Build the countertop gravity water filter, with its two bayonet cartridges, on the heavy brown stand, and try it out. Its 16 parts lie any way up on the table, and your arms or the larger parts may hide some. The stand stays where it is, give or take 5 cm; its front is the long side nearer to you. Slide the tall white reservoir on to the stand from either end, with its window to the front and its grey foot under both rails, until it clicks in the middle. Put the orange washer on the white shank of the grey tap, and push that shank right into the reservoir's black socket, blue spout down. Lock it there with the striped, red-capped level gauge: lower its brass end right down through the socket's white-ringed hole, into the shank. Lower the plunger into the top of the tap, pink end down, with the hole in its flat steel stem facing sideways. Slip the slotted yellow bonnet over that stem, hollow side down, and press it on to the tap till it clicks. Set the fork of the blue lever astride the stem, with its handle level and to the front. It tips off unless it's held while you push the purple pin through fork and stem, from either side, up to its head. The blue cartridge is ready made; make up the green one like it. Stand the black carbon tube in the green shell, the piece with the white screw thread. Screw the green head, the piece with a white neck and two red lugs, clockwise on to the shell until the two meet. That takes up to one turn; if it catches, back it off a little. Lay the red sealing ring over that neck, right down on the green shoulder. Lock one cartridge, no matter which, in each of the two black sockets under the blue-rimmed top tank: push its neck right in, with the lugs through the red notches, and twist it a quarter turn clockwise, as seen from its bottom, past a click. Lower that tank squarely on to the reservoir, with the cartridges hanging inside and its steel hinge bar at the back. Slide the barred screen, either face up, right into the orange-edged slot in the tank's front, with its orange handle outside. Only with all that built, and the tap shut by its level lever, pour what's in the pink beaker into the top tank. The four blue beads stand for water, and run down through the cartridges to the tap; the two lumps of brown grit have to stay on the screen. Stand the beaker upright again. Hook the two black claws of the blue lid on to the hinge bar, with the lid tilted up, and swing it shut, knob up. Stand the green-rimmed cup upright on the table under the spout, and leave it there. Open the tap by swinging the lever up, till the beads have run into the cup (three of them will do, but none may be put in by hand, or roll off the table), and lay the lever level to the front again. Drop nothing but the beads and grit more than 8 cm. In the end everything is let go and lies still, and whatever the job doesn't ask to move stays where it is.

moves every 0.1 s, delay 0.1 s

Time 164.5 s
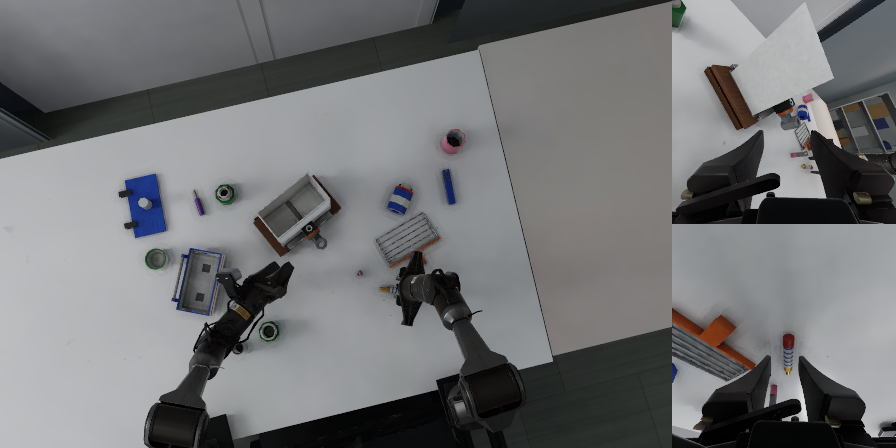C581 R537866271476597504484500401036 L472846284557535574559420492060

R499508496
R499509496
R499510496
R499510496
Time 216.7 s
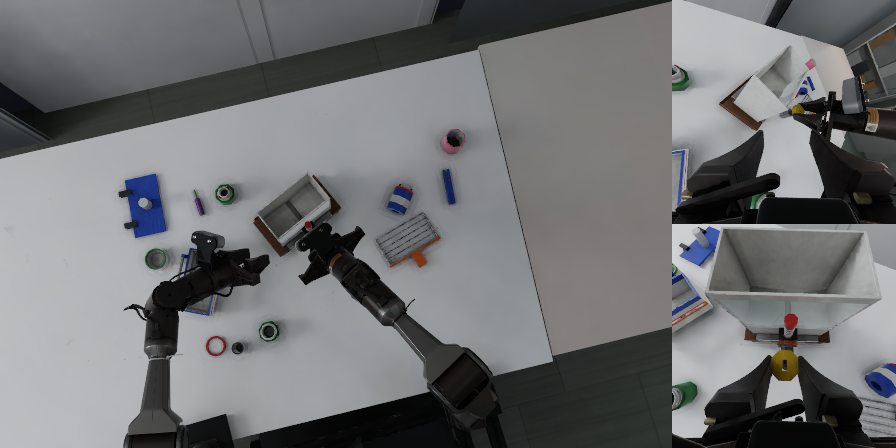C581 R491844295464584542576501565033 L461823286567561542574439472060

R502502501 L509499501501509493500
R502502501 L508498500501508494500
R502502501 L504498499501505496500
R502501501 L501497499500502497500
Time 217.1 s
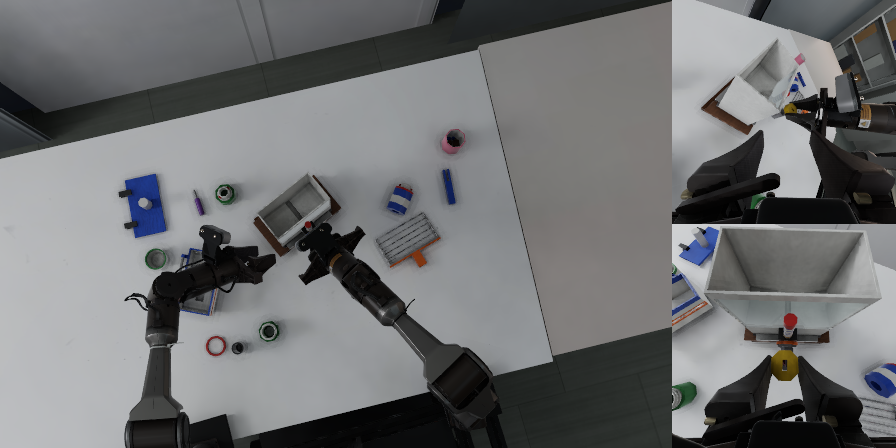C581 R491844295464584542576500564033 L465824287574557536567435465060

L500497499
L499497499
L499497498
L499497498
L499497498
L499497498
L499497498
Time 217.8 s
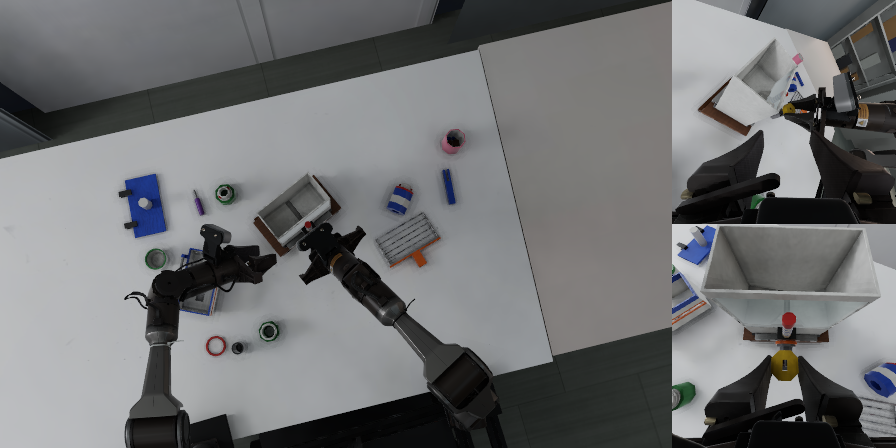C581 R492844295465584542577500564033 L465824287575556535566434464060

L500498498
hold
hold
hold
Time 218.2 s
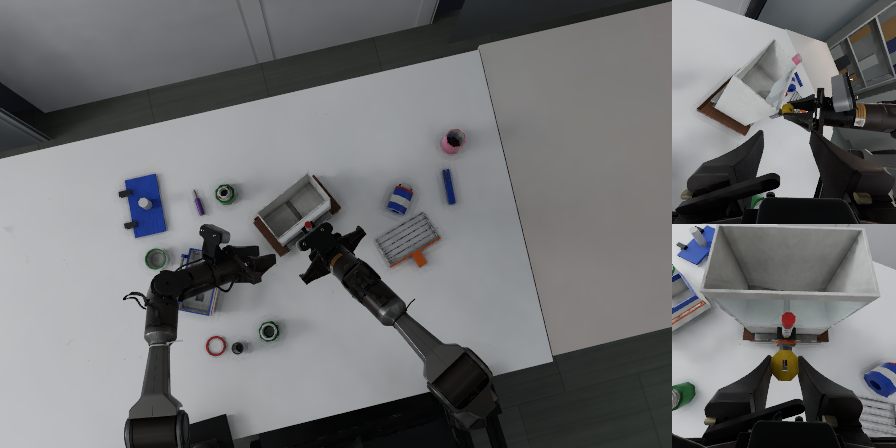C581 R492844295465584542577500564033 L465823287575555535566433464060

hold
R500503500
R500505501
R500507501
R500508501
R500509501500501500490
